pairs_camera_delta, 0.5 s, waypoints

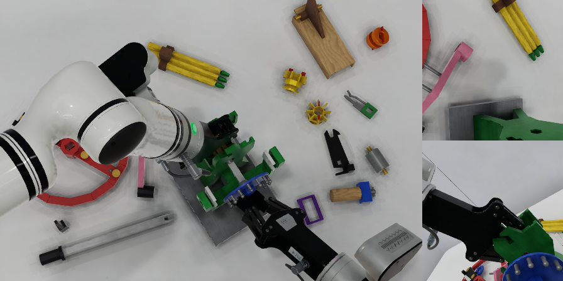R 54 82 849, -69 -58 43, 64 -22 74, 17. L 9 7 858, 33 8 94, 79 -57 -22, 23. Camera 935, 0 -27 -96

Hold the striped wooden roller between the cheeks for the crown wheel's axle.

R: position x=-6 y=-9 z=+2 rotation rx=+0.2 ry=+0.0 rz=-0.2 grip=-17 | L: rotation rx=+0.1 ry=+0.0 rz=+0.0 grip=-23
